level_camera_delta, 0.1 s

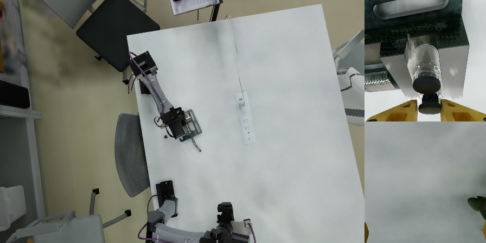R 209 963 -349, 42 90 8, 15 2 -99, 93. L 10 1190 99, 35 93 10, -25 0 97, 14. Camera 1262, 0 100 7, 100 0 0

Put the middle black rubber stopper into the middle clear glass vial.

R500500500500500500500 L499502500500500500494
